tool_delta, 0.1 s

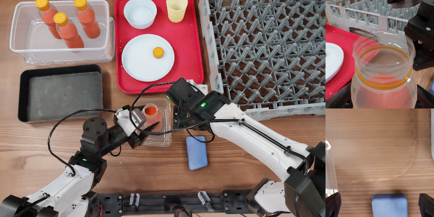R 93 799 219, 0 98 22, 100 0 -2, 77. L -39 769 219, 77 28 57, 60 0 -80, 60. Camera 890, 0 95 30, 100 0 0

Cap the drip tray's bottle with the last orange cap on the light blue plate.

R582484513496512508501 L471505498501490493489
